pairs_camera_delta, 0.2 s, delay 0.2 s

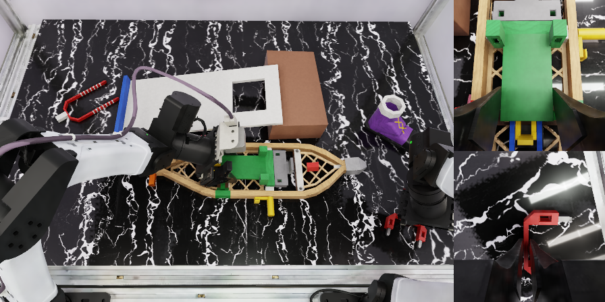R 395 147 718, 45 55 70, -36 83 -42, 6. L 13 34 755, 86 23 46, -1 90 -44, 58. Camera 724, 1 -45 -89

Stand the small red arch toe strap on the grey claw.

R: position x=-1 y=+0 z=-1 rotation rx=-0.5 ry=-0.1 rz=+0.1 grip=-6 | L: position x=+0 y=+0 z=+0 rotation rx=+0.1 ry=+0.1 rz=+0.0 grip=-14
